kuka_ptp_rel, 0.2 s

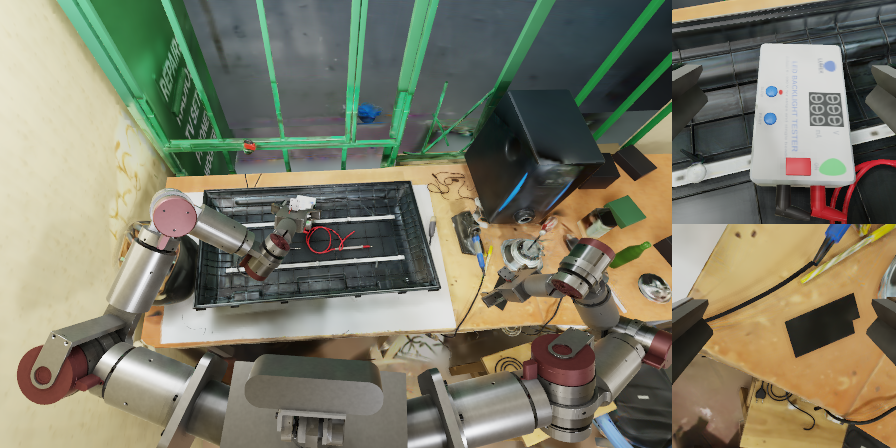R joints 136 -26 -88 -123 84 131 13, 314 -473 157, 30 -2 -95, 61 -76 21, 82. L joints -26 96 -145 95 113 68 -123, 565 122 116, 72 -2 -69, -7 -100 -4, 82. Camera -38 -19 1171, 46 1 -89, 6 -100 2

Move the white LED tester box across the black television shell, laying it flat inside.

L: PTP_REL {A1 0.05, A2 0.18, A3 -0.06, A4 -0.19, A5 0.03, A6 -0.02, A7 0.09}
L: GRIP(82.3)
